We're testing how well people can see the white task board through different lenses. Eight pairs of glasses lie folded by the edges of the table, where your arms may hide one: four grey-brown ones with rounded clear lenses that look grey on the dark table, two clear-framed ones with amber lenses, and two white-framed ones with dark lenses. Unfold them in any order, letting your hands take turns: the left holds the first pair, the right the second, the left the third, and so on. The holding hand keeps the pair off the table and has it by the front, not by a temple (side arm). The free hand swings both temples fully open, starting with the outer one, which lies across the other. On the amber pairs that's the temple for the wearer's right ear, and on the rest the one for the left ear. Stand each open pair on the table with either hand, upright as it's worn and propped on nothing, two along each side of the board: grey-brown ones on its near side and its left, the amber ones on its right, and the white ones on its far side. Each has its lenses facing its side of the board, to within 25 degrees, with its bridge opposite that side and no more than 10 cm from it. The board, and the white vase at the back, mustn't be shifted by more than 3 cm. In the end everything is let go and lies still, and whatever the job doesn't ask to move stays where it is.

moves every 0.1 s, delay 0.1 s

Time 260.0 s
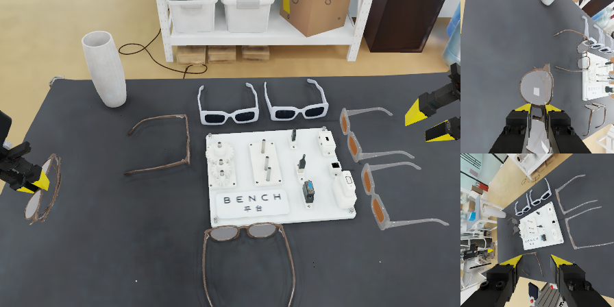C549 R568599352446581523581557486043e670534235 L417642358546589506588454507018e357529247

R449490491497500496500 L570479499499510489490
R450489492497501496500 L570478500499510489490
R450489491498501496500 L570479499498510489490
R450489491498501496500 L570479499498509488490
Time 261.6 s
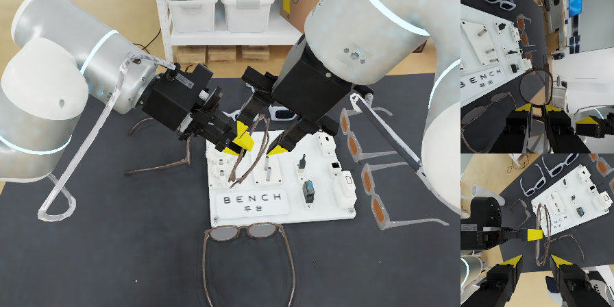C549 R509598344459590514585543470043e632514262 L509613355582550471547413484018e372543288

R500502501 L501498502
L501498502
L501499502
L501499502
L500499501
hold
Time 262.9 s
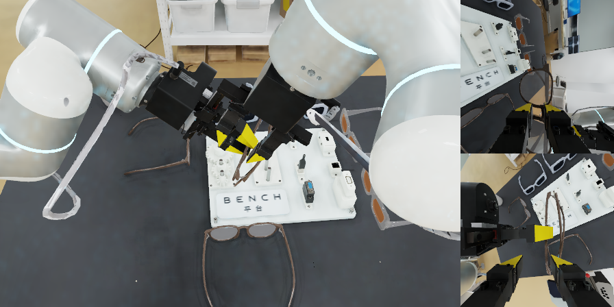C549 R502605346462591516585541467043e622513266 L510613355582549471546413484018e372544289

R497513501
R504509497
R509506492
R511506487
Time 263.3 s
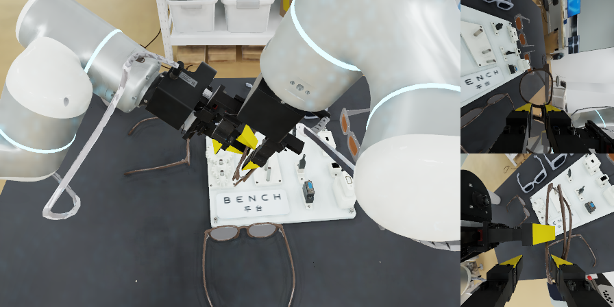C549 R502610345463591515585540467043e620513267 L510613355582549471546413484018e372544289

R511506485
R509508479
R507508475
R506492483
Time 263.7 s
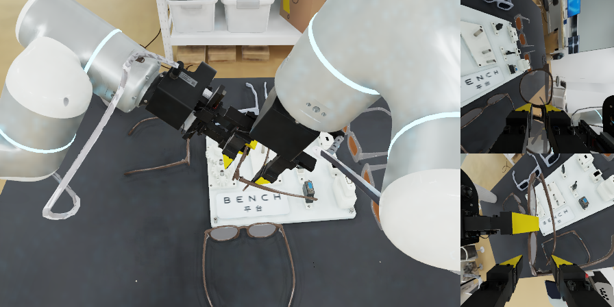C549 R505612340462591516585541466043e623512265 L510613355582549471546413484018e372544289

R507477494
R510468512
R514466526
R519476548
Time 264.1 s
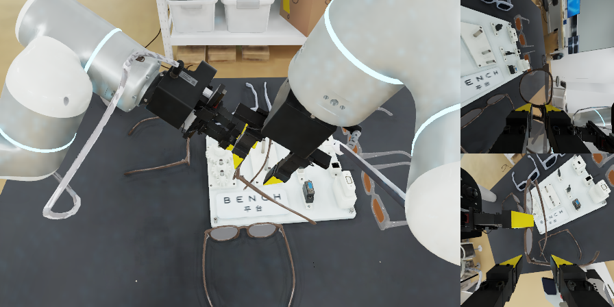C549 R509606340464592515586539468044e627513262 L510613356582549471546413484018e372544289

R520485563
R515493559499503501500
R509497547
R502498525
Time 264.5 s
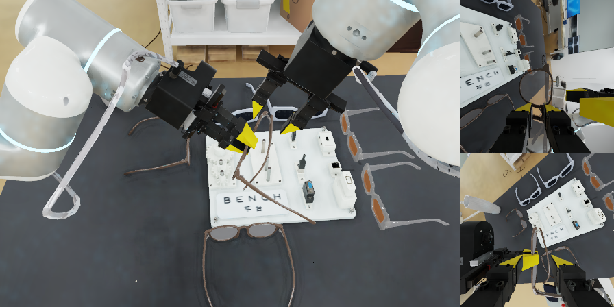C549 R516601359463592515586540467044e627514266 L510613356582549471546413484018e372544289

R500499510
hold
hold
hold
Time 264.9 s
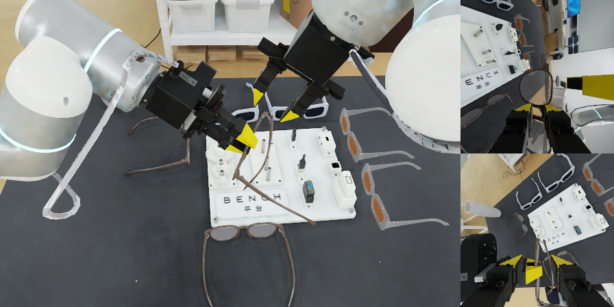C549 R516601364463592515585540466044e624514269 L510613355582549471546413484018e372544289

R486503500501500500500
R473507501503500499500
R476515500
R486519500
R497519502
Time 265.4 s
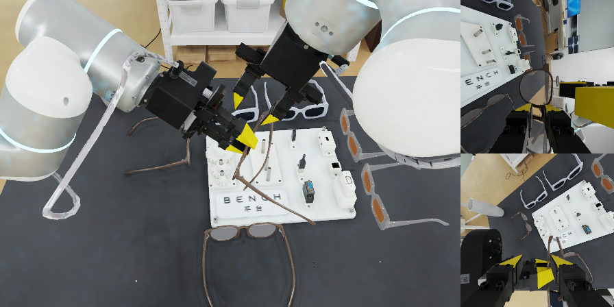C549 R508604364463591518585541468044e619514271 L510613355582549471546413484018e372544289

R500517502
R509513500
R518511498 L502497499
R522506503 L502498499
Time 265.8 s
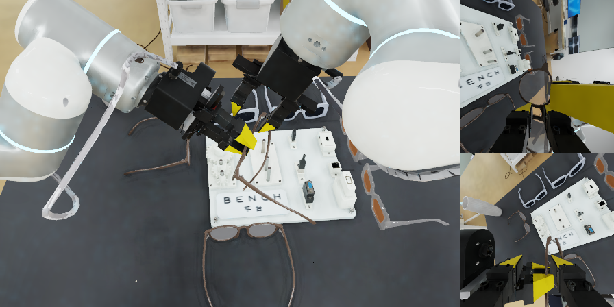C549 R509609365463591517586540468044e617514272 L509613355582549471546413484017e372544289

R521501508
R515495507
R511490504
R492488496
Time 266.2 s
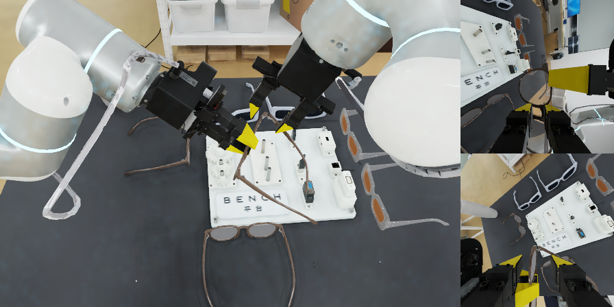C549 R516609366464592517586540467044e621515271 L510613355582549471546413484017e372544289

R477490489
R480504490
R491517495
R514518510
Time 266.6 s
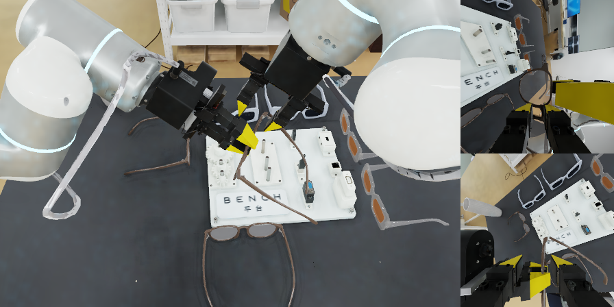C549 R510607364463591518585541468044e619514271 L510613355582549471546413484017e372544289

R529513522
R527504524
R518499519
R508486506
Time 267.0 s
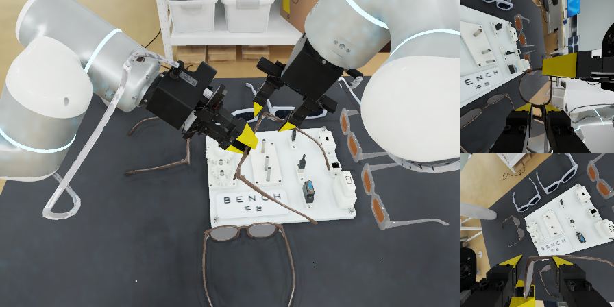C549 R517612370464592517586540468044e620515273 L510613355582549471546413484017e372544289

R505474499
R500468493
R497470487
R491479484
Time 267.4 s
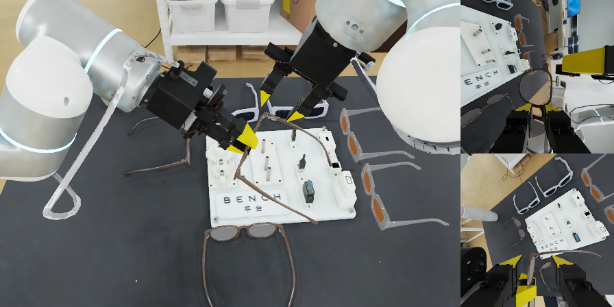C549 R519605369464592517586540467044e623515270 L510613355582549471546413484017e372544289

R486485486
R490492492
R495497496
R499500499
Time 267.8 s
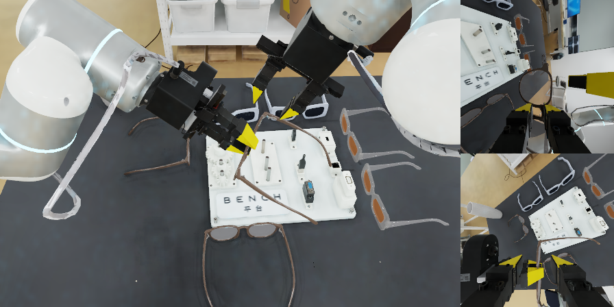C549 R516600365463591518586540468044e624513267 L510613355582549471546413484017e372544289

hold
hold
R497505499497501495482
R495510499494502491482
R490511501494501489490
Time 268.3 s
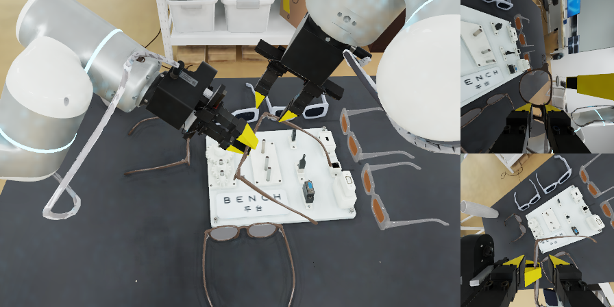C549 R516602364468594514587535465032e621513268 L510613355582549471546413484017e372544289

R488512502494501489500
R490513504496501493494
R492513505499501497494
R497513503
